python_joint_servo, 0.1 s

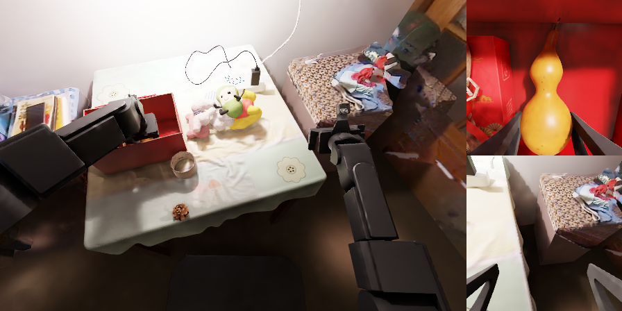R joints -6 9 0 -87 0 0 35, 609 -272 110, 84 -9 -53, -1 -99 16, 99. L joints 40 -33 -59 67 69 43 -57, 609 307 53, 17 5 -98, 31 -95 0, 51. Torso joints 34. Base. Camera 217 24 621, 50 0 -86, 1 -100 1
right.servo_j([-0.100, 0.152, 0.004, -1.512, 0.008, 0.004, 0.609])
right.gripper.move(0.099)
left.servo_j([0.701, -0.583, -1.031, 1.177, 1.203, 0.758, -1.002])
left.gripper.move(0.051)
torso.move(0.034)
base.move(0.000, 0.000, 0.000)

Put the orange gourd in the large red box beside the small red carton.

left.servo_j([0.696, -0.575, -1.029, 1.158, 1.204, 0.746, -0.989])
left.gripper.move(0.045)
